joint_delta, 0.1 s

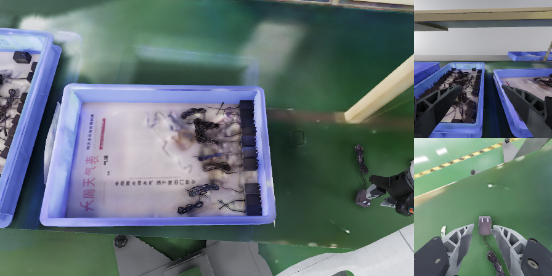R joints -103 36 20 -93 -42 -39 -21, 70 -598 82, -13 12 -99, 72 70 -1, 39. L joints 104 -70 -149 -118 -11 38 -73, 360 410 262, 90 -35 -25, -36 -93 -2, 79. Camera 145 -59 868, 31 -17 -93, -35 -93 5

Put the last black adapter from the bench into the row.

R492461509501512530531492
